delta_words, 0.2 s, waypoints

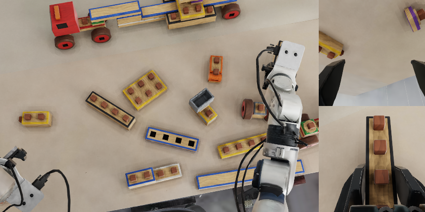R 295 876 391, 24 71 66, 95 -3 -31, 31. L -326 817 132, -27 92 29, -68 3 -73, 80. Camera 929, 0 95 32, 100 0 0

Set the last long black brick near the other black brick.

R right 5 up 8 tipaway 1 cw 1 tipleft 1 close 31 L right 0 tipaway 0 close 1
